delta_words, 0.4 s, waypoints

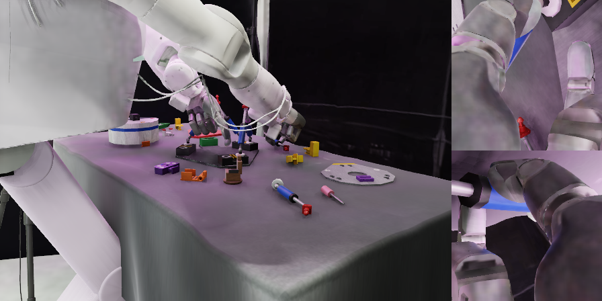R 158 249 1223, -14 89 43, -92 4 -39, 13, tips -45 -87 191, -45 -107 193, -27 -78 95, -8 -80 90, 11 -87 79. L 0 204 1040, 37 69 -62, 3 66 75, 29, tips -50 76 193, -49 114 193, -30 81 94, -8 84 90, 10 90 79. Camera 267, 0 22 98, 100 0 0

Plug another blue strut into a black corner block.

R left 14 up 198 away 38 tipaway 5 ccw 2 tipleft 16 close 13t499501501 L right 0 tipaway 0 open 3t500500500i500500500
